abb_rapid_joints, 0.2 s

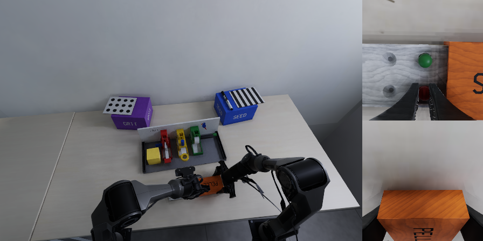R joints 13 100 -32 57 38 48, 207 -141 16, -5 50 -86, -100 -10 0, 72. L joints -67 112 -63 11 43 -79, 175 -10 23, 18 1 -98, 9 -100 1, 12. Camera -77 17 874, 62 -1 -79, -6 -100 -3
T_ROB_R: MoveAbsJ [13.3,100.1,-32.4,57.0,37.8,47.8], vmax, fine, tool0;
T_ROB_R: g_MoveTo 71.7;
T_ROB_L: MoveAbsJ [-66.9,112.0,-63.4,11.3,43.2,-79.4], vmax, fine, tool0;
T_ROB_L: g_MoveTo 12.4;

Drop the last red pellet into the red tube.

T_ROB_R: MoveAbsJ [13.5,99.8,-32.3,57.7,36.7,49.7], vmax, fine, tool0;
T_ROB_R: g_MoveTo 43.0;
T_ROB_L: MoveAbsJ [-66.6,110.5,-64.0,10.3,45.2,-78.0], vmax, fine, tool0;
T_ROB_L: g_MoveTo 7.9;
